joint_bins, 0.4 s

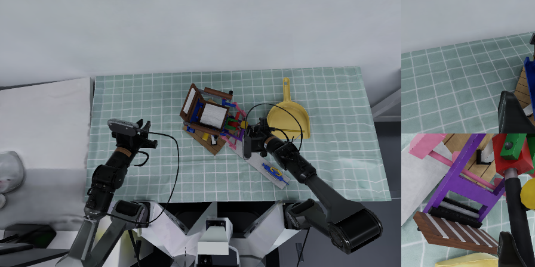R joints 27 72 -36 -5 16 -68, 294 -154 149, 59 27 -76, 78 7 63, 27. L joints -14 47 -42 -3 28 2, 274 226 300, 84 -23 -49, -26 -97 0, 20. Camera 0 -11 1062, 30 6 -95, 1 -100 -6

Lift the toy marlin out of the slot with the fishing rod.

128 129 128 127 127 129 72 128 128 128 128 128 128 51
